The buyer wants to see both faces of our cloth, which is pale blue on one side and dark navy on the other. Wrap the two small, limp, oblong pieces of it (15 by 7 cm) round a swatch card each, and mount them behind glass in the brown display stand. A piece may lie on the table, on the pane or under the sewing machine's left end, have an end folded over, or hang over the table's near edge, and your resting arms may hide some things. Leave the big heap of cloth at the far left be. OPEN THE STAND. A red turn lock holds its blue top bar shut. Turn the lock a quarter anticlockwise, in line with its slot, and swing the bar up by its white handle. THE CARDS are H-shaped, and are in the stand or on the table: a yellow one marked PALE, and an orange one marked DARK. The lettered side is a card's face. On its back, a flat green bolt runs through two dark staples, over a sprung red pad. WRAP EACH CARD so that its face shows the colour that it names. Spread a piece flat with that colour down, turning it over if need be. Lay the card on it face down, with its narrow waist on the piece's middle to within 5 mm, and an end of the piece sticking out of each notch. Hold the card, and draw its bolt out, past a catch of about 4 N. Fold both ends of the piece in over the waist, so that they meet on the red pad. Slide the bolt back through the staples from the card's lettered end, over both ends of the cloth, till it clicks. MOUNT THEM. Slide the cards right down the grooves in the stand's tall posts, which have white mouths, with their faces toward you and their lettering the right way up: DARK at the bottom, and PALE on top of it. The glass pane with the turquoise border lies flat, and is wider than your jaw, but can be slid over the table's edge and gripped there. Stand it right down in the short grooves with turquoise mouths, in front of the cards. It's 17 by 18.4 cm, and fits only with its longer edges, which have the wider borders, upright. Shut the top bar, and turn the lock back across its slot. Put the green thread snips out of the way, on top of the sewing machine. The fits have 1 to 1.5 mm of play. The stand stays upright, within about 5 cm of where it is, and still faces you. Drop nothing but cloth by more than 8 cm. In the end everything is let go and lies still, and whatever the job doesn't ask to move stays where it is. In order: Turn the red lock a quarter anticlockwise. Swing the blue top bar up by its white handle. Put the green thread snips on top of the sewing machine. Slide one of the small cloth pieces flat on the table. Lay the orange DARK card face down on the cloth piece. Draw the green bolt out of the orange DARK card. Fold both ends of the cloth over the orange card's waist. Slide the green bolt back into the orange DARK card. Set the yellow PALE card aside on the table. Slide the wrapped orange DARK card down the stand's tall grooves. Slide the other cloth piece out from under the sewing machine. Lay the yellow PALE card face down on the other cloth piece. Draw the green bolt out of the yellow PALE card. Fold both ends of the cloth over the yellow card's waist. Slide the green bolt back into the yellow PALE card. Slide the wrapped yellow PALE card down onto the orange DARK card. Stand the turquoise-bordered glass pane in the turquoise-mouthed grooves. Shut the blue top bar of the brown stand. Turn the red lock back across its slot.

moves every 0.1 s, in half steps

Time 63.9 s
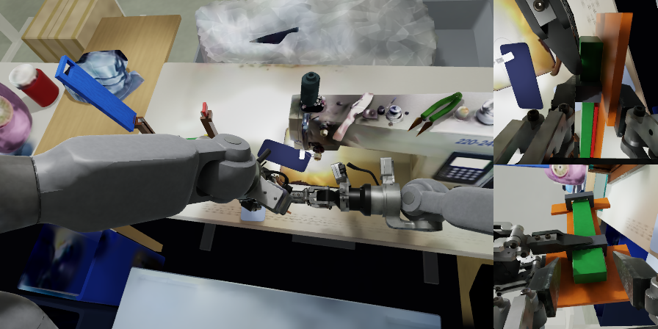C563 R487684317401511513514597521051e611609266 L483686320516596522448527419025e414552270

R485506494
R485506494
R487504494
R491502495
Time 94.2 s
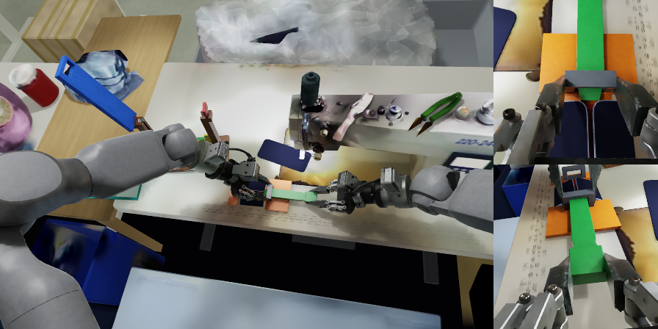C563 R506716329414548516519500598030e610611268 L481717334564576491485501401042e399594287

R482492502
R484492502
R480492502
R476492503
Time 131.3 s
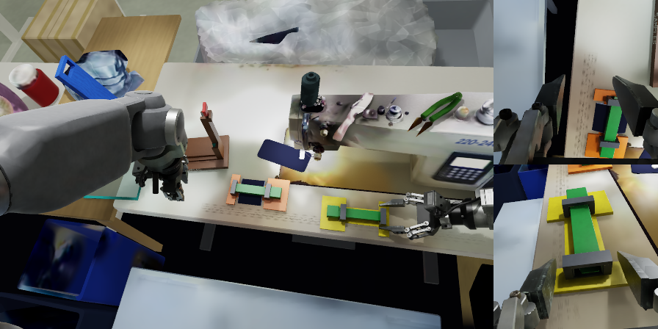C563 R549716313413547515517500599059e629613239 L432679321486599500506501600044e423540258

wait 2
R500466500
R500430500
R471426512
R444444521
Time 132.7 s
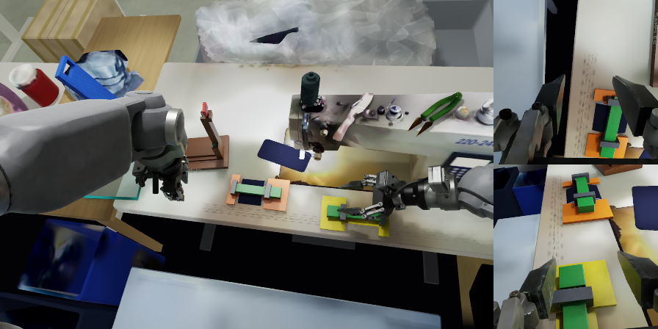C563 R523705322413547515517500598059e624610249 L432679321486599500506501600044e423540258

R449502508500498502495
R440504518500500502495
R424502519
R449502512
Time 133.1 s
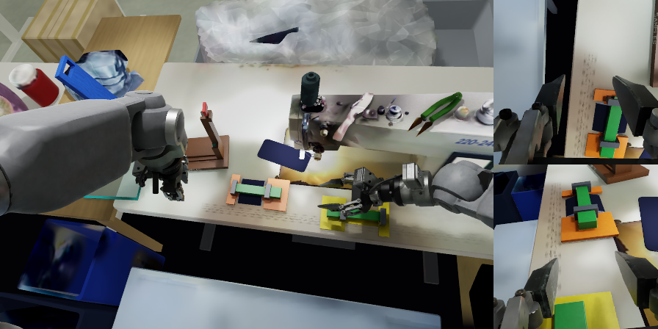C563 R511705325413546515517500599055e620612256 L432679321486599500506501600044e423540258

R451502512
R440504521
R428500519
R449500512
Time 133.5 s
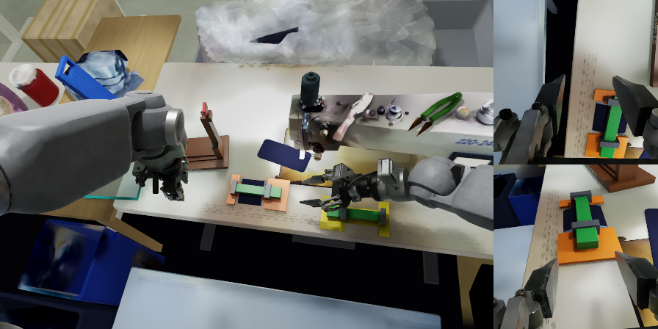C563 R500705329413546515517500599055e614613263 L432679321486599500506501600044e423540258

R461502511
R463502513
R463500511
R471500510
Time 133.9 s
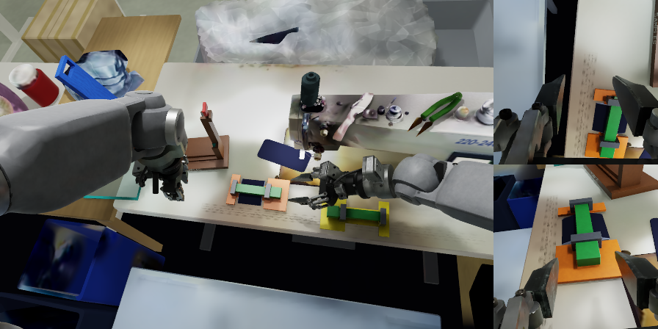C563 R494706331413546515517500599055e611614267 L432679321486599500506501600044e423540258

R477502509
R481502506
R483502506e484490516
R485500506e484488516
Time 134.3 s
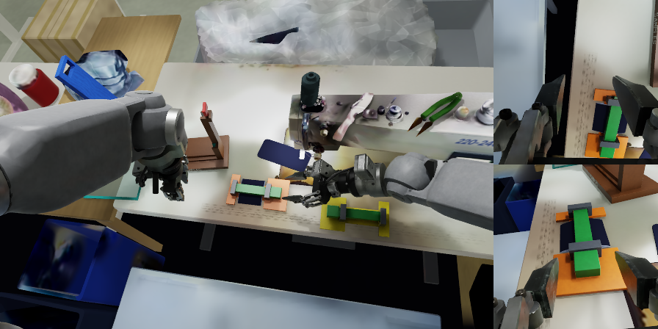C563 R490706332412546515517501599055e608614269 L432679321486599500506501600044e423540258

R484502504
R487502506
R490502503
R496502502
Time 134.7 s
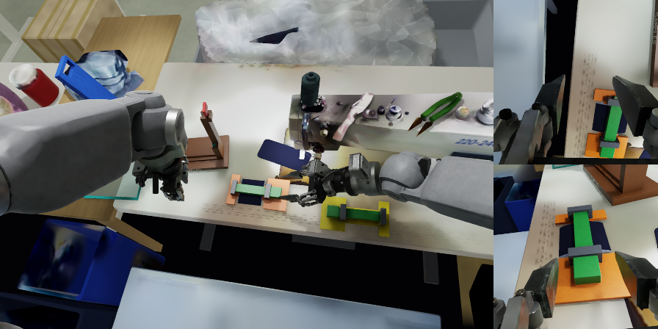C563 R488706333413546515517500599055e606613271 L432679321486599500506501600044e423540258

hold
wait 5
R488516501
R480528502500502500500
R482522500
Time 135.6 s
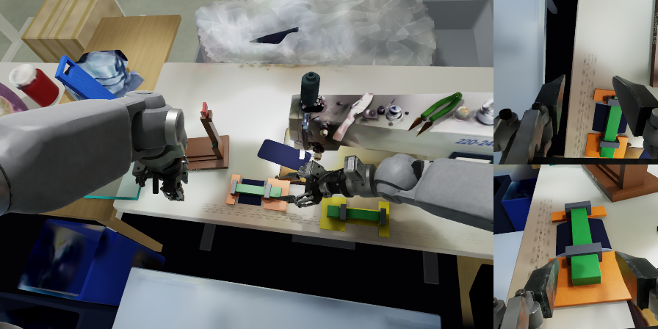C563 R486709333413547516518500598055e604615273 L432679321486599500506501600044e423540258

R486520500
R488518503
R486520502e478500517
R490514501e480494517
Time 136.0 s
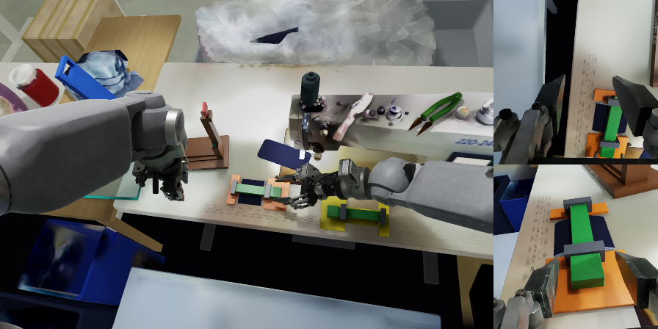C563 R483713334413546516518501598055e601617275 L432679321486599500506501600044e423540258

R496516500
R498514502
R498516500
R498516498
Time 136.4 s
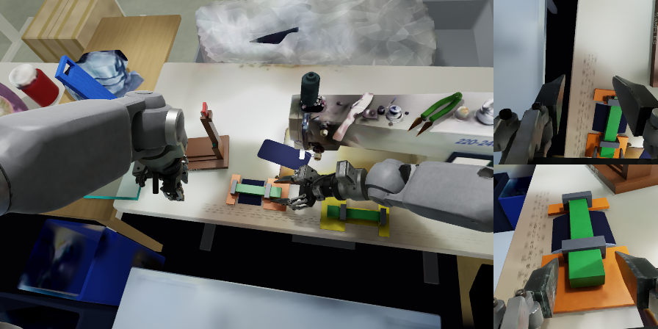C563 R482715334413546516518500598055e598617277 L432679321486599500506501600044e423540258

R498514498e485494510
R498508500e487490510
R502504498
hold
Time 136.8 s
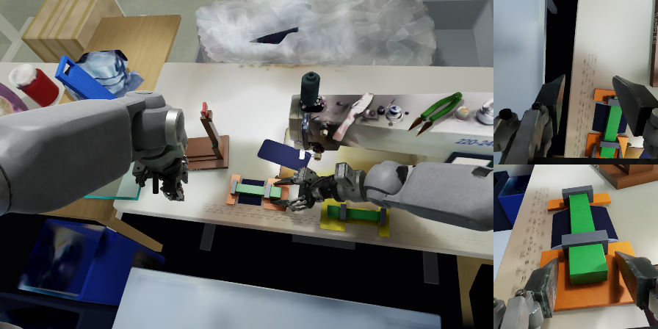C563 R482717334413546516518500598055e597617278 L432679321486599500506501600044e423540258

hold
R500500500502500500460
R500500500502500500460
R500498498500500500460
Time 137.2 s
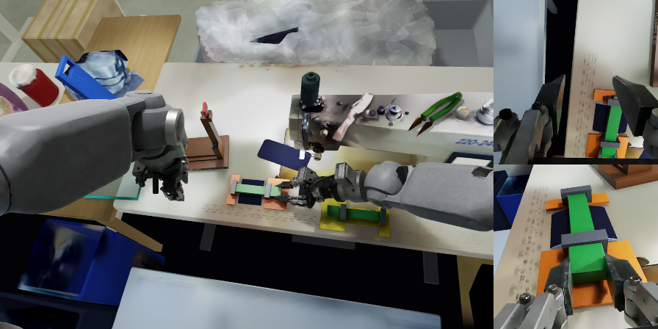C563 R482717334413546516518500598030e597617278 L432679321486599500506501600044e423540258

R500498498500500500472
R500500500500500500472
R500500500500500500472
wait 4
R500472500 L515492494502508498500
R500444500 L531486490503518494500
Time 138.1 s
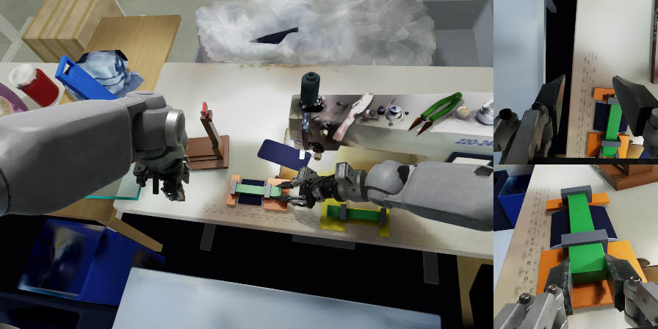C563 R482716333413547516518500598030e597616278 L433678320486599500507501600044e423540258

R498434496493504507490 L541480489503522494500e471494473
R495442493485508510490 L539482487503522494500e465498476
R496462482477510513490 L543482487505522491500
R494466481474512517490 L542482485505522491500
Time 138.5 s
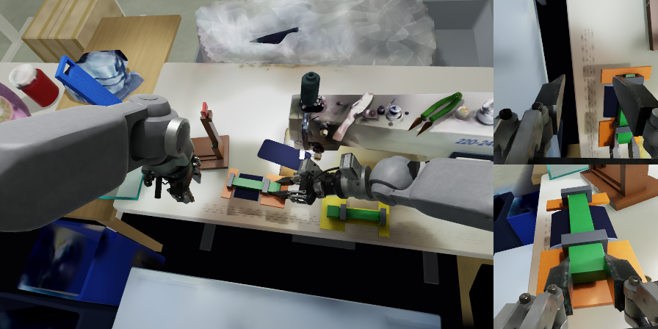C563 R482705332411543516523511597030e602612275 L441675318491599505523497597044e418539253

R495474478470514520490 L541482487505522493500
R495478476470514518490 L541482487505522493500
R493478477470514518490 L541482487505522493500e477498481
R493476475470514520490 L541482487503522494500e475500481
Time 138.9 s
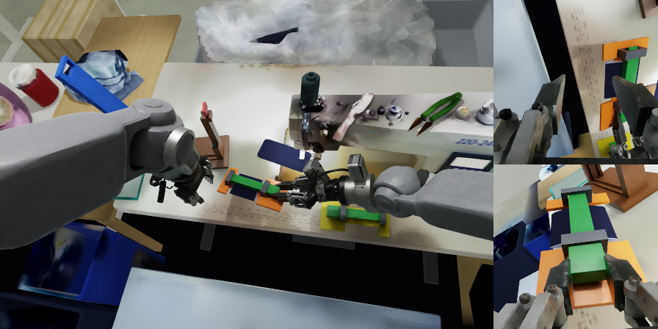C563 R481700328408534518531537588030e606614271 L450671316498600510539492592044e415537248

R495478474470514520490 L543482487503522492500
R495478474470514518490e514502486 L541480487505522493500
R493476475470514518490e511498489 L539480487505522493500
R493478473470514518490 L541482487505522493500
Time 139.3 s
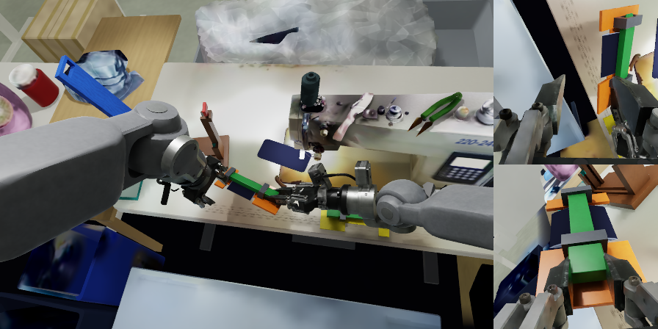C563 R480696324406527521533557575030e609616268 L457668314503599512551488585044e413537246

R497478474470514518490 L539482487505522491500
R495478474468514518490 L541482487505522491500
R495476476470514518490e511500489 L539484489505520493500
R493476475470514518490e509496491 L539486489503520494500
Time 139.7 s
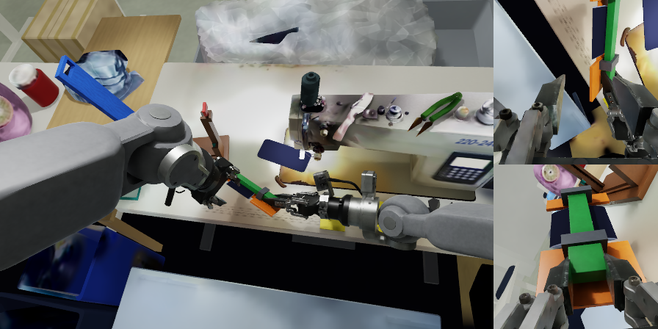C563 R479692319406519527532578554030e613617264 L465664312511598514564482575044e411537243

R495478472470512518490 L537490489503520494500
R495478472470514518490 L537492491505520493500
R495478474470514518490 L530512494503514496500
R493478475474512517490e505494495 L522526497502508498500
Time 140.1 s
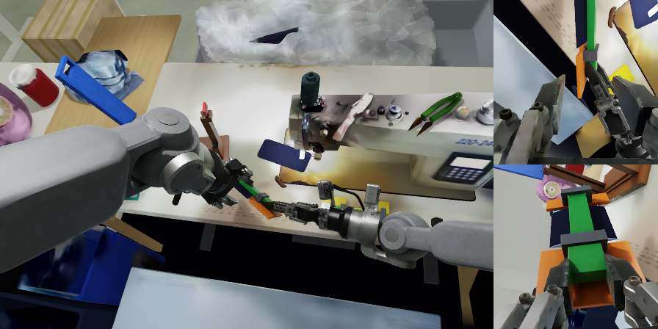C563 R479688315407514533526591533030e615618262 L472664311516597515571478567044e410537244

R496482482483508512490e499486504 L512528497
R496490482489504507490 L510524497
R497490488489504507490 L506522499
R497492490491504505490 L504520500500502500500
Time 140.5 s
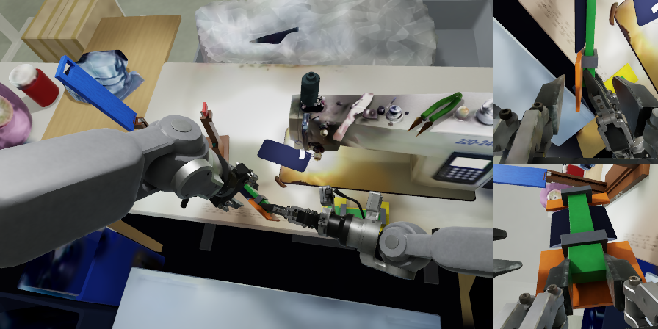C563 R478686312408512536522595523030e615617262 L473669311517597515572478566044e412538248

R497492492493502505490e497490504 L504518500
R497490494493502505490e495488507 L504516500
R497494492493504505490 L504516498
R497492492493504505490 L504516500
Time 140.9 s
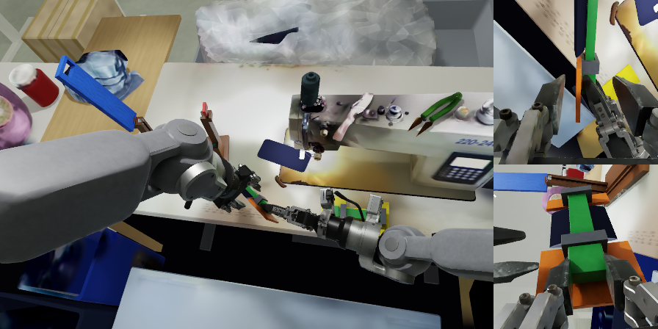C563 R478684311408511538519597517030e615616262 L474672312517597515572477565044e412539250

R497496492494502503490 L502512498
R498496496 L502506498
R498496498
hold
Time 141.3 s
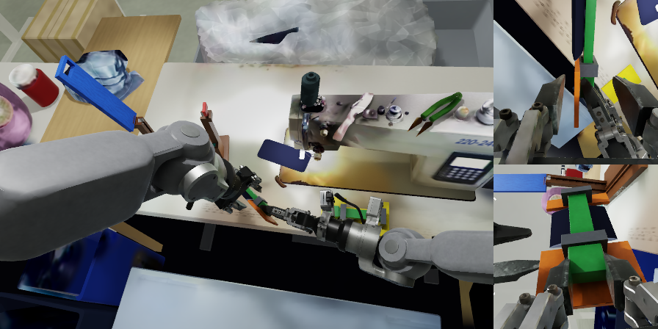C563 R478684311408512538519597516030e615616262 L474673312517597515572478565044e413539251

hold
hold
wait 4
L502520504
L507538507
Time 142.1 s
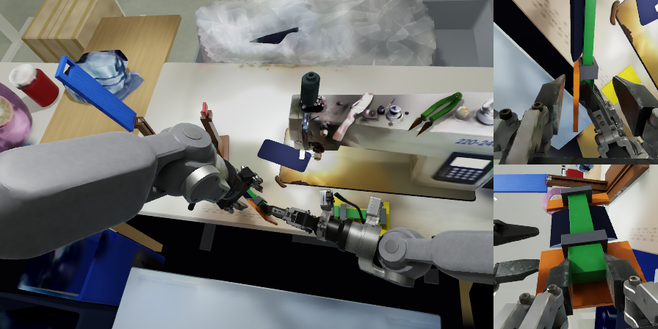C563 R478684311408511538519597516030e615616262 L475675312517597515572477565044e414540253

L507544505
L507534507
L505526507
L503516506
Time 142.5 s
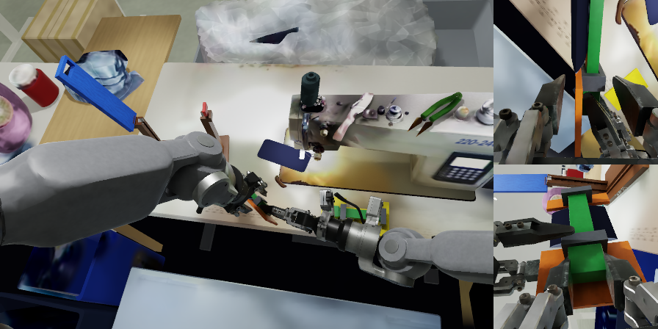C563 R478684311408511538519597516030e615616262 L476681312517597515572478565044e416542258

L503512506
L503512508
L503514506e492514517
L503514506e490516515
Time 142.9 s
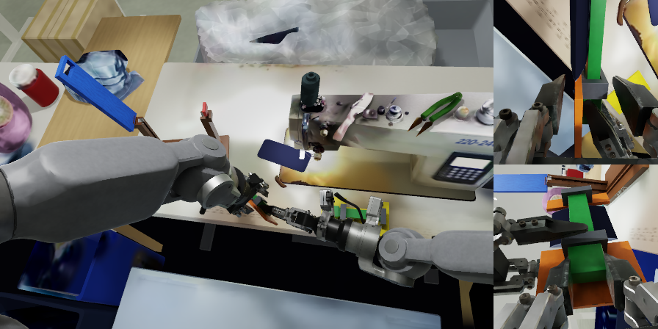C563 R478684311408511538519597516030e615616262 L476684313516597515573478565044e416544261

L502512504
L503512506
L503508506
L501502506
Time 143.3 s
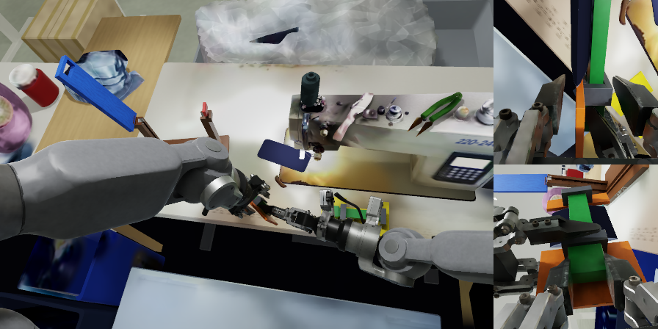C563 R478684311408511538519597516030e615616262 L477687313517598515572478565044e416546264

L501498506
L500498504
hold
L500498502500500500460
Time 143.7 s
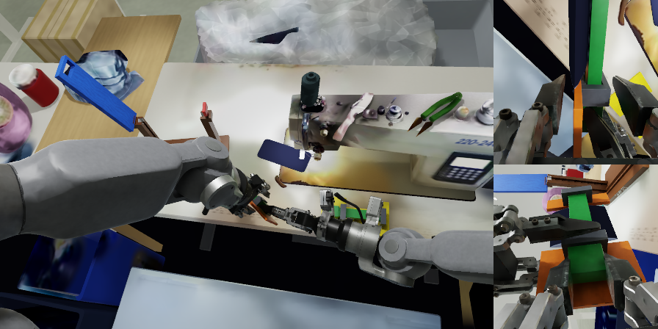C563 R478684311408511538519597516030e615616262 L477687314517597515572478565040e416546264

L500498502500500500460
L498500502500500500465
L500500502500500500476
L500500502500500500476
L500500502500498500476
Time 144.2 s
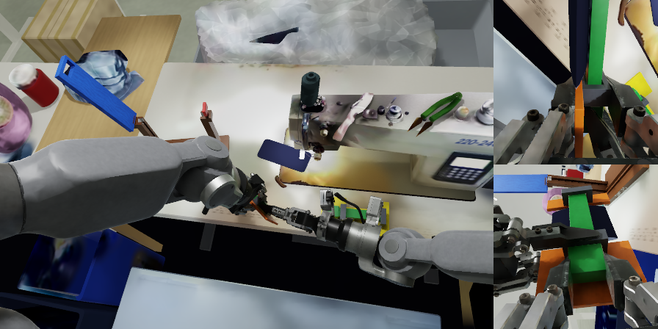C563 R478684311408511538518597516030e615616262 L477687314517598515572478565025e416546264

hold
hold
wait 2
R500500500500500500522
R500500500500500500522
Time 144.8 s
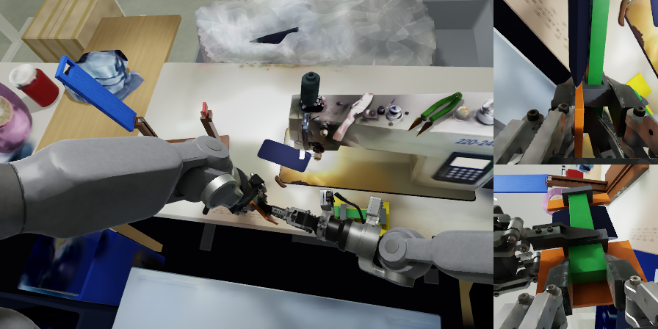C563 R478684311408511538518597516037e615616262 L477687314516598515572478566025e416546264

R500500500500500500519
R500502500500500500507
hold
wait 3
R518498500
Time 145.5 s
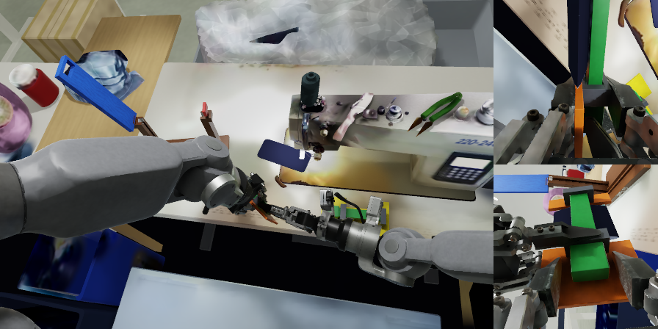C563 R478684311408511538518597516050e615616262 L477687314516598515572478566025e416546264

R530496500
R537494504
R531492502
R525492503
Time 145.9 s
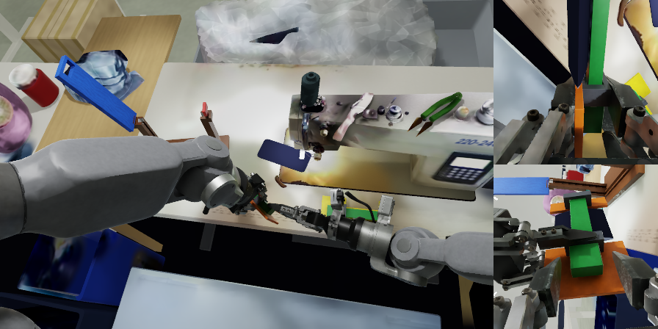C563 R484683311408511538518597516050e619615257 L477687314517597515572478566025e416546264

R520494502
R518494502
R516496502
R516494502
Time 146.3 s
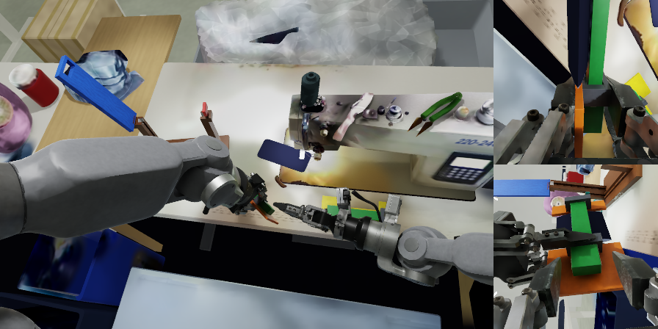C563 R487682311408511538518597516050e621613255 L477687314517597515572478566025e416546264

R516496502
R510496503
R504498503
R502498502
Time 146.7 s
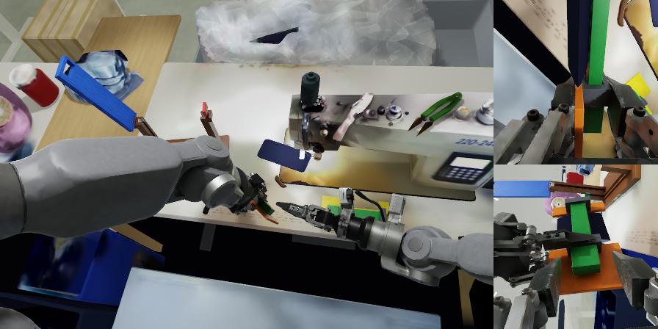C563 R488682311408511538518597516050e621613254 L477687314517597515572478566025e416546264

R502498502
R502498502
R502498502
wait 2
R495492511510500497500 L482482518496490502490
R490486517521502493500 L464466537494478503490
R484484520523502491500 L462456553496474502490
R482482520523502491507 L462458551494474503490
